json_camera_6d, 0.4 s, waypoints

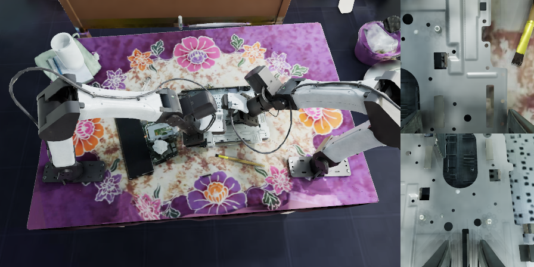R 103 -48 880, -65 34 68, -6 -92 39, 23. L 7 9 861, 36 33 87, 7 92 -38, 65. Camera 853, -1 -38 -92
{"right": {"position": [0.103, -0.048, 0.880], "rotation": [-0.758, -0.212, -0.617, -0.065, -0.917, 0.394], "gripper": 0.023}, "left": {"position": [0.007, 0.009, 0.861], "rotation": [0.930, -0.203, -0.307, 0.075, 0.921, -0.382], "gripper": 0.065}}

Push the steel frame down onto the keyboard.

{"right": {"position": [0.103, -0.048, 0.880], "rotation": [-0.757, -0.212, -0.618, -0.065, -0.917, 0.394], "gripper": 0.021}, "left": {"position": [0.009, 0.008, 0.860], "rotation": [0.929, -0.204, -0.310, 0.075, 0.921, -0.382], "gripper": 0.024}}
